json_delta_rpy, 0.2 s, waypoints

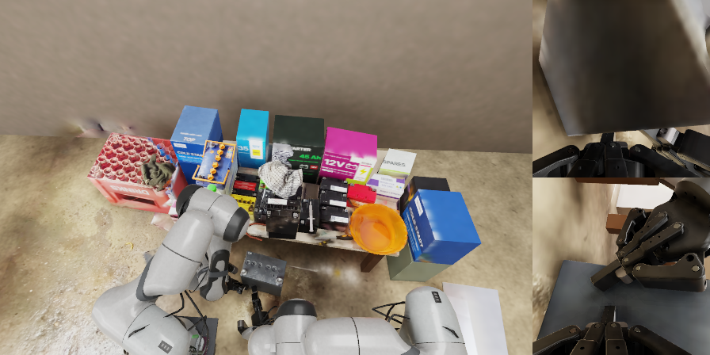R 245 121 83, 95 28 -17, 14 14 98, 0. L 254 161 70, 10 -67 -74, -51 -67 54, 0. Camera -87 36 1490, 55 4 -83, 6 -100 -1

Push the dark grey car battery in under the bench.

{"right": {"position": {"x": 28.5, "y": -9.4, "z": 7.1}, "rotation": {"roll": 0.1, "pitch": -1.8, "yaw": -1.8}}, "left": {"position": {"x": 29.6, "y": -5.4, "z": 7.5}, "rotation": {"roll": -0.2, "pitch": -2.4, "yaw": 1.4}}}
